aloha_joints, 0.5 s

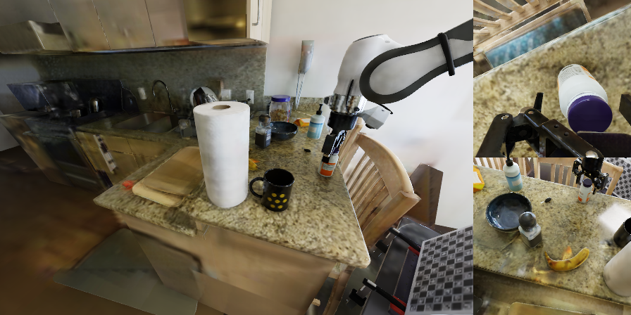R joints 12 -14 -12 -139 -3 125 -4, 452 -1 71, -2 1 -100, -10 100 1, 86. Camera 280 559 378, 67 -52 -53, -63 -78 -2
[0.205, -0.240, -0.206, -2.424, -0.049, 2.178, -0.078, 0.98]

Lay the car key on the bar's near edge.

[0.200, -0.232, -0.206, -2.419, -0.062, 2.194, -0.058, 1.00]
